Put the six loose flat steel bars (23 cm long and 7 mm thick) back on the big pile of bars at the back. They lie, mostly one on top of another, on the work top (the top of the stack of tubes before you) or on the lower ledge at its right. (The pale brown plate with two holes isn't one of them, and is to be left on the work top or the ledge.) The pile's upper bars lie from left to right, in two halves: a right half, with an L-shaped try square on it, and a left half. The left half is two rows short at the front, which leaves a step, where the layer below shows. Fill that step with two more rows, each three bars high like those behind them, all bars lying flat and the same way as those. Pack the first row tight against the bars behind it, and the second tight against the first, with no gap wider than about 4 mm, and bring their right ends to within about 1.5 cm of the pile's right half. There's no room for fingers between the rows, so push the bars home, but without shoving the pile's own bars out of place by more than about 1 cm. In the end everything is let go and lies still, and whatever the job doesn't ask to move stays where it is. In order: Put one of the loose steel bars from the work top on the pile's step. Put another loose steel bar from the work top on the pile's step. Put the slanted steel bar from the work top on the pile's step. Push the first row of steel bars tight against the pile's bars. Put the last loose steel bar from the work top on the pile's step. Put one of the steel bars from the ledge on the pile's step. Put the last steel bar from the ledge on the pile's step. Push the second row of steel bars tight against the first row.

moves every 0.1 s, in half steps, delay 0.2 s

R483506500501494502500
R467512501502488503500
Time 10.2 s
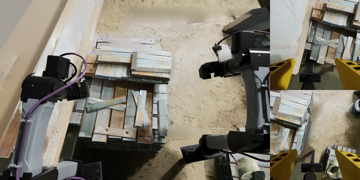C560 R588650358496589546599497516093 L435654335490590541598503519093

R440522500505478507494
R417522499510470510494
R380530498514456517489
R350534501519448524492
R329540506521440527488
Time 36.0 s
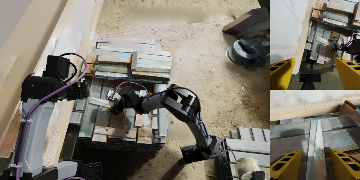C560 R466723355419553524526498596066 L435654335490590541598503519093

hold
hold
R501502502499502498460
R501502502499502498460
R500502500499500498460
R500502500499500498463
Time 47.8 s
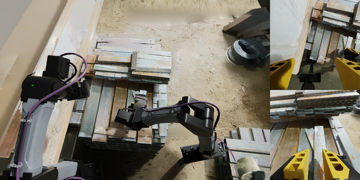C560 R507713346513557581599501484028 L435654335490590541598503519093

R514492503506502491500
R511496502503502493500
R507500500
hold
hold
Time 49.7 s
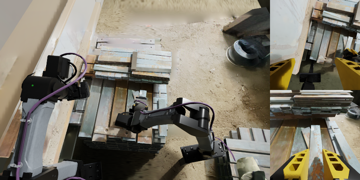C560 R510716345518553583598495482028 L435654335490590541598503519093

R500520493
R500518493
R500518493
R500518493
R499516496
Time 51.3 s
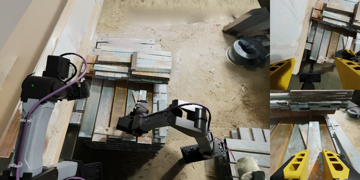C560 R511720344518551584598496482033 L435654335490590541598503519093

R500500500500500500519
R499500498498500501510
hold
hold
hold
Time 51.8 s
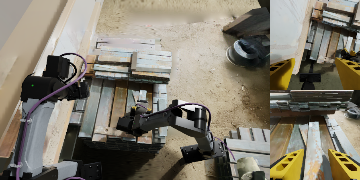C560 R511720344518551584598496482057 L435654335490590541598503519093

R497504509497498502500
R494510519497494502500
R493508517497494502500
R496506515
R500504510
R500502507
R503502508
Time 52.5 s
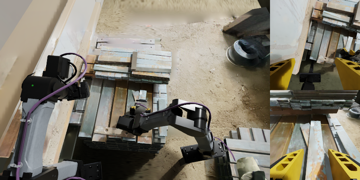C560 R509721345515553583599496485057 L435654335490590541598503519093

R505502507
R505500507
R501498504
R497494502
R498494501
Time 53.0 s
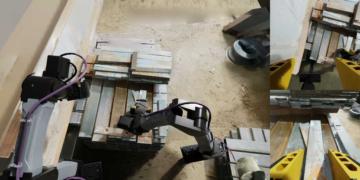C560 R510722346515553583599495485057 L435654335490590541598503519093

R498494501
R500494500
R500494500
R500494500
R500494500
R500496500
R500496500
hold
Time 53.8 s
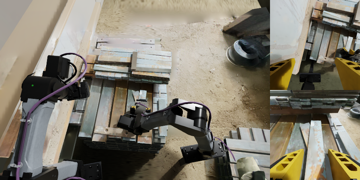C560 R510722346515553583599496485057 L435654335490590541598503519093

hold
hold
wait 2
R502500499500502500460
R500500500500500500460
R500500500500500500461
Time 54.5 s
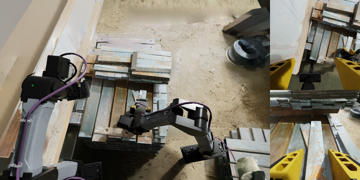C560 R510721346515553584599496485040 L435654335490590541598503519093

R500500500500500500461
R500500500500500500461
R500460500
R500420500
R500382500
R496346505
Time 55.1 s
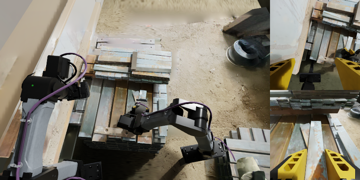C560 R511721345515555582599495486040 L435654335490590541598503519093

R487314514516502506490
R481286525527504511490
R479298536539506514490
R482324541545506515490
R490358541545506513490
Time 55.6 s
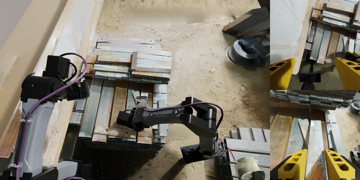C560 R511709340516569571599488489040 L435654335490590541598503519093

R496378539545506508490
R492380542546506510490
R486380544546506514490
R484382543547506516490
R487388541546506514490
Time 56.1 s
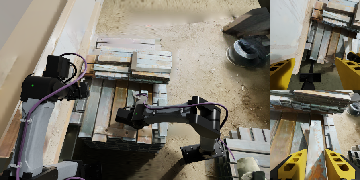C560 R512705340517569571599487489040 L435654335490590541598503519093

R496408539545506508490
R504436534539508500490
R509462528531508493490
R510478522526506492490
R500480524524498493490
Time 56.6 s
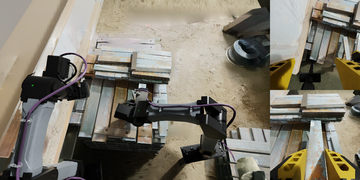C560 R509694343512563577599497487040 L435654335490590541598503519093

R489484530522490492490
R468486539522472492490
R454488546519456492490
R433486561520434491490
R407474574520416494490
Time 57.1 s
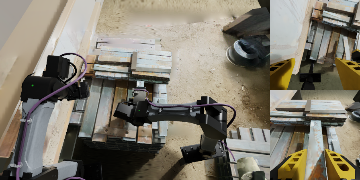C560 R507694346506558582600493497040 L435654335490590541598503519093

R375462579521400502490
R346448580520386511490
R325436575521376520490
R309430572521368524490
R294428567522362528490
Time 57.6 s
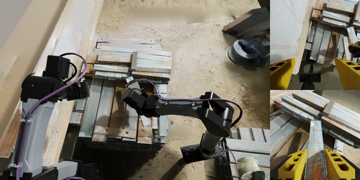C560 R501698361479562576587476543040 L435654335490590541598503519093

R277420564519356535490
R276410567520352542490
R289416564518350541490
R334426576517376542490
R380436590516404545490
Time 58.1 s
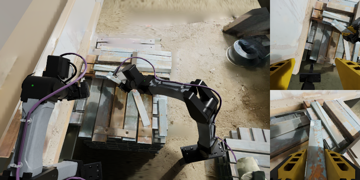C560 R480699383445569548546477586040 L435654335490590541598503519093

R422444588512430545490
R448454587509446545490
R463468562500456546490
R476480553496466547490
R486484544495472545490
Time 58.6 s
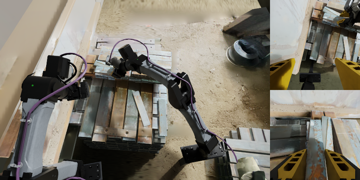C560 R471700400432568527520481596040 L435654335490590541598503519093

R491486540496476544490
R490486538500478542490
R489486537503480539490
R486484536503482539490
R486484536505482538490
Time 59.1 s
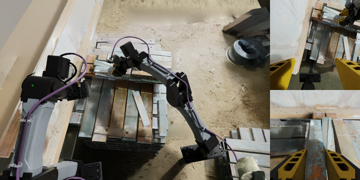C560 R471701402429567522517486598040 L435654335490590541598503519093

R486484536505482538490
R486484536505482538490
R485482535506482537490
R483482531507484534490
R482482530507484534490
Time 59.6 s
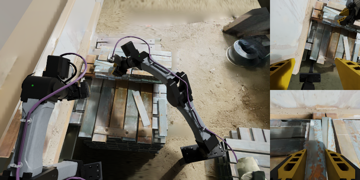C560 R471701402427565520516488598040 L435654335490590541598503519093

R482482530507484534490
R482482530507484534490
R478478520508484533490
R475474510508484533490
R468462481508484533490
R460450452508486533490
R461436432506486530490
R458422415502484528490
R456418419499480530490
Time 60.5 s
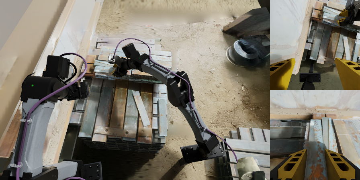C560 R472702400427564525519485597040 L435654335490590541598503519093

R451416422500476532490
R449418430501470533490
R448420436502468535490
R451420439502466535490
R450420438502466535490
